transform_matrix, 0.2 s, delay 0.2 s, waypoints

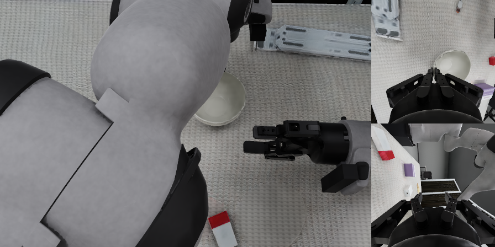R 378 -142 138, 0 99 10, 1 -10 99, 64. L 560 -82 66, -19 0 -98, -98 1 19, 5. Camera 108 -22 859, 38 0 -92, 1 -100 0
right matrix: -1.000 0.013 0.004 0.378 0.003 -0.105 0.994 -0.142 0.013 0.994 0.105 0.138; gripper: 0.064
left matrix: -0.013 -0.981 -0.192 0.560 -1.000 0.014 -0.005 -0.082 0.007 0.192 -0.981 0.066; gripper: 0.005

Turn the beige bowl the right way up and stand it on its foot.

right matrix: -1.000 0.003 0.011 0.377 0.011 -0.091 0.996 -0.142 0.004 0.996 0.091 0.140
left matrix: -0.027 -0.982 -0.184 0.566 -1.000 0.028 -0.004 -0.083 0.010 0.184 -0.983 0.063; gripper: 0.000
